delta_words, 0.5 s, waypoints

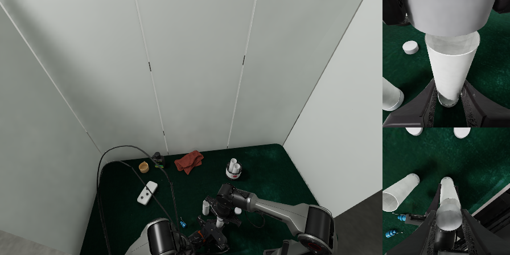R 107 823 260, 0 100 0, 76 0 -65, 34. L 106 928 256, 67 49 56, 64 1 -77, 31. Camera 975, -2 71 70, 100 3 0

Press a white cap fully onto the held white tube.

R right 6 down 10 near 2 tipaway 0 close 34 L right 0 tipaway 0 close 31
